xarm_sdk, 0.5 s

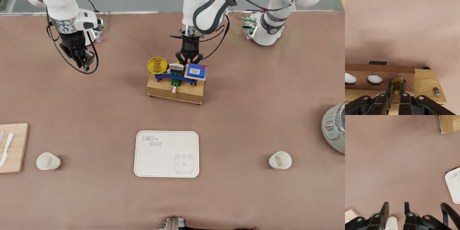R 406 -341 338, 24 -11 -96, 42 91 0, 25. L 286 75 118, 48 -5 -87, 10 100 0, 11. Camera 852 20 1050, -33 -2 -94, -1 100 -2
right.set_servo_cartesian([405.9, -340.6, 337.8, 179.9, 15.5, 155.2])
right.set_gripper_position(250)
left.set_servo_cartesian([286.4, 74.7, 117.6, -179.7, 29.2, 174.5])
left.set_gripper_position(111)

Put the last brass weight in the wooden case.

right.set_servo_cartesian([405.9, -340.5, 337.8, 179.9, 15.5, 155.2])
right.set_gripper_position(252)
left.set_servo_cartesian([288.9, 75.2, 115.4, -180.0, 29.3, 174.4])
left.set_gripper_position(0)
